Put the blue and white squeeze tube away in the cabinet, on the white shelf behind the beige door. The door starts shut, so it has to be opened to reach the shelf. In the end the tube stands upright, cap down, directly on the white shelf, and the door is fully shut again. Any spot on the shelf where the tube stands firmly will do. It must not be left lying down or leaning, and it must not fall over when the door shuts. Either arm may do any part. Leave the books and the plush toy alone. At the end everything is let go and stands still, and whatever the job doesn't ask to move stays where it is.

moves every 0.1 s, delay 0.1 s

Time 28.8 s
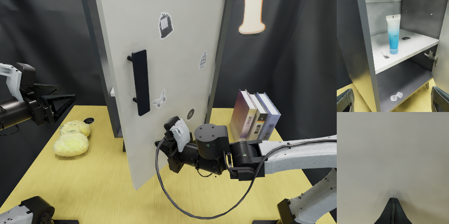C538 R491606349421525555556496583000 L433568358561508579579500439074

R479481518500507507500
R479481519500507507500
R479481520500508507500
R480481521500508508500
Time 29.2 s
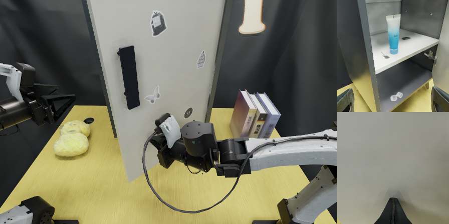C538 R486606353424525560561494579000 L433568358561508579579500439074

R482482522500508508500
R483482522500508507500
R485482522499508507500
R486483522499508507500
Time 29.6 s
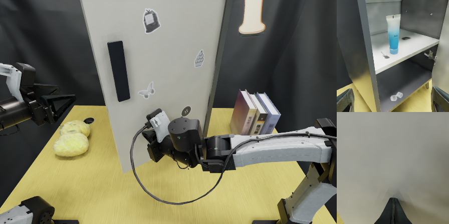C538 R480606359428524566567494574000 L433568358561508579579500439074

R487485522499509506500
R488487521499509505500
R488489521499508504500
R489491521499508503500
